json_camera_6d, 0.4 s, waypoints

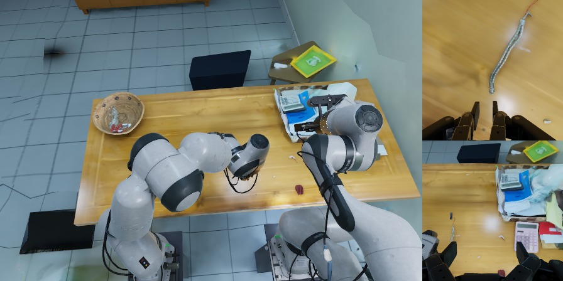R 375 -50 968, -3 0 100, 100 -7 3, 89. L 185 175 1229, 2 49 87, 82 -50 26, 24. Camera 1227, -2 -48 -88
{"right": {"position": [0.375, -0.050, 0.968], "rotation": [-0.074, -0.997, 0.003, 0.997, -0.074, 0.027], "gripper": 0.089}, "left": {"position": [0.185, 0.175, 1.229], "rotation": [-0.567, -0.712, 0.414, 0.823, -0.504, 0.261], "gripper": 0.024}}

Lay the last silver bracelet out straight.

{"right": {"position": [0.375, -0.050, 0.968], "rotation": [-0.074, -0.997, 0.003, 0.997, -0.074, 0.027], "gripper": 0.089}, "left": {"position": [0.188, 0.178, 1.239], "rotation": [-0.580, -0.710, 0.400, 0.815, -0.514, 0.269], "gripper": 0.024}}
